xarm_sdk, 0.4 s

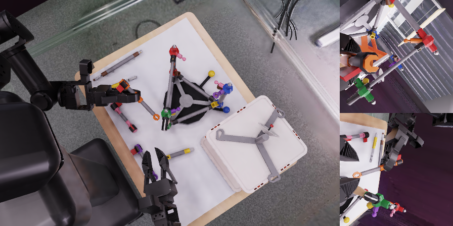R 276 -83 213, 30 92 -25, 92 -21 32, 27. L 330 124 168, 83 -56 7, -39 -49 78, 19. Camera 270 -193 1102, 13 21 -97, 85 -53 0
right.set_servo_cartesian([276.0, -83.1, 213.0, 127.9, -66.2, 126.6])
right.set_gripper_position(243)
left.set_servo_cartesian([330.0, 123.7, 168.4, 85.1, -38.7, 59.1])
left.set_gripper_position(170)

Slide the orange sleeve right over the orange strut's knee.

right.set_servo_cartesian([276.1, -83.2, 212.8, 127.9, -66.2, 126.6])
right.set_gripper_position(256)
left.set_servo_cartesian([350.0, 115.7, 154.6, 83.7, -37.9, 61.6])
left.set_gripper_position(0)
